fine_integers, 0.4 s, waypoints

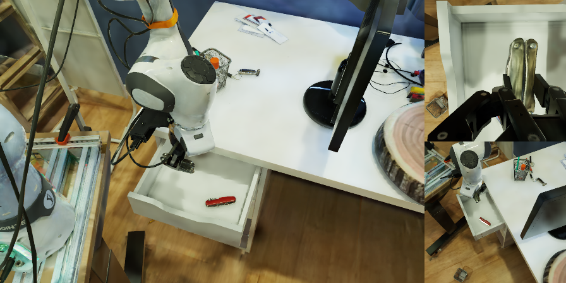R 279 205 14, -18 9 -98, 40 92 1, 31. Camera 336 -319 749, 4 62 -78, 100 -6 0
27858,20537,1406,-5930,-28830,-757,3148

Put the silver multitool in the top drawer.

28100,19739,-11591,-5917,-28916,-583,0
